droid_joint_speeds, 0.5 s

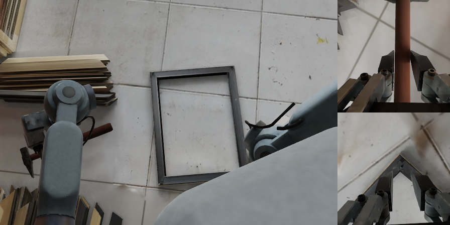R joints -2 45 -104 108 -72 14 -43, 174 -213 68, -1 0 -100, -45 89 0, 25. L joints 43 -78 -2 -68 -90 -23 -87, 438 253 76, 0 36 -93, 100 0 0, 20. Camera 94 57 1204, 27 -11 -96, -39 -92 0

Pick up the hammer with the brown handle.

[0.00, 0.00, 0.00, 0.00, 0.00, 0.00, 0.00, 0.74, 0.23, 0.34, 0.39, -0.71, -0.11, 0.81, 0.11, 1.00]
